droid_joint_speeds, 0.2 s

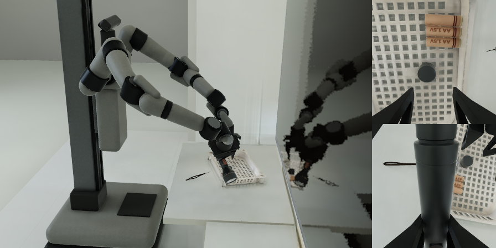R joints -53 50 -58 -66 13 -36 -73, 460 -212 134, -15 56 -82, 88 45 15, 22. L joints -57 1 -67 -67 15 62 -44, 483 -59 70, 2 -14 -99, -97 -26 2, 45. Camera 496 -1750 828, -10 93 -34, 99 11 0

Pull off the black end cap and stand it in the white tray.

[0.00, 0.00, 0.00, 0.00, 0.00, 0.00, 0.00, 0.81, -0.05, 0.26, -0.02, -0.39, 0.16, 0.13, 0.10, 0.49]
